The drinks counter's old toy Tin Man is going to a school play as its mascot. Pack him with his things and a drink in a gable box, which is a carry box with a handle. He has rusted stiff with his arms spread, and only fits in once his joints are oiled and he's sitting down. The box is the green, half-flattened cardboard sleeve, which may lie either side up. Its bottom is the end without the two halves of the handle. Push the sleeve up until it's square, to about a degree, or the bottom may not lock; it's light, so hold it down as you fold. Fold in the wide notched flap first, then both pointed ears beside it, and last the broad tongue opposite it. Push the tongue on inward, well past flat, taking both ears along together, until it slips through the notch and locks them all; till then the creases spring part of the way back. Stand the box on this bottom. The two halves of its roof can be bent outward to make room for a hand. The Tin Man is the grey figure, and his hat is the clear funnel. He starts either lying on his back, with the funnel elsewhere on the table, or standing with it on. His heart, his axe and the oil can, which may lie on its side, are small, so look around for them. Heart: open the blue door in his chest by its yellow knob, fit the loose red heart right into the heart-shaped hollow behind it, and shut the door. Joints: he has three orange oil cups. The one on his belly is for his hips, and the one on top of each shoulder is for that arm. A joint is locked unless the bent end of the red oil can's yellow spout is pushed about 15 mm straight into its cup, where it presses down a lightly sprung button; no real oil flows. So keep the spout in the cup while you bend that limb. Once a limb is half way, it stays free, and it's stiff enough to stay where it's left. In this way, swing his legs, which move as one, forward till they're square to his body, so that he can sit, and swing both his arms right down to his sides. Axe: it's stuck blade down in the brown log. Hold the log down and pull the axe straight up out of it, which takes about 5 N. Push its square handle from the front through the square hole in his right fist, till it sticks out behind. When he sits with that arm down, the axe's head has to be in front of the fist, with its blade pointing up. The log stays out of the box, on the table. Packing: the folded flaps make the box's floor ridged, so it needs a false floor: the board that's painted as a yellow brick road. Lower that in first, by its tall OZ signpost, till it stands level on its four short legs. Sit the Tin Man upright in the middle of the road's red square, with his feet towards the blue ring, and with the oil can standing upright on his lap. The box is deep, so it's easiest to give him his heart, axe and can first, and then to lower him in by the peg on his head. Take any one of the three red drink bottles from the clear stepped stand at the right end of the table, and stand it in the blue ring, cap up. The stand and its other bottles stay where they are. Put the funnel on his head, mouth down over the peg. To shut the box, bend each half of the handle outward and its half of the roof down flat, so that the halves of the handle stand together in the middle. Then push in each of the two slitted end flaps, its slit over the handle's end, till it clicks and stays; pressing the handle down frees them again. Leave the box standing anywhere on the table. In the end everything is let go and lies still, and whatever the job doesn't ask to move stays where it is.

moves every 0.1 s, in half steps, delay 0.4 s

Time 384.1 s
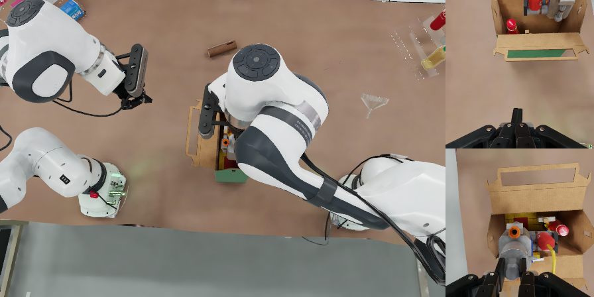C575 R511675303501600500509500600023e612621243 L445677333534594498494500400000e339630248

hold
hold
hold
R498500504
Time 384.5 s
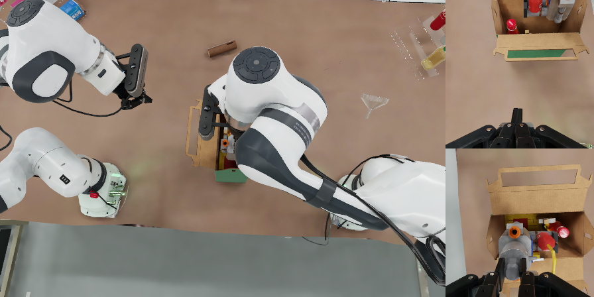C575 R511676303500600500508500600023e613621243 L445677333534594498494500400000e339630248

R497500507500502500490
R494502508
R493502510
R493502510
R494502508
R495506507
R496512505
R496518505
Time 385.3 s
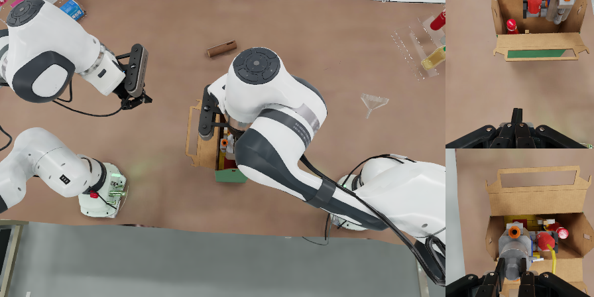C575 R510676303500600500508500600023e612621243 L445677333534594498494500400000e339630248

R497520503
R497522503
R497522503
R497522501
